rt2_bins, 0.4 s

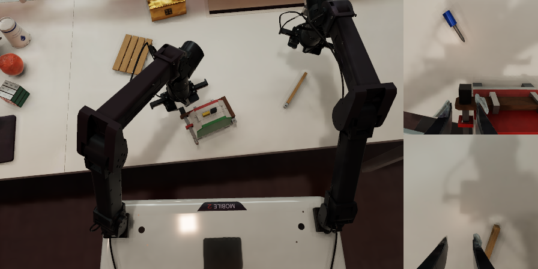R 521 -269 110, 30 -1 -96, -32 -94 -9, 24. L 337 111 94, 1 0 -100, 38 -92 0, 27. Camera -36 55 902, 33 0 -95, -3 -100 -1

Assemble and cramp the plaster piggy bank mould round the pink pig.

0 122 106 115 132 152 106 180 128 128 128 128 128 128 175
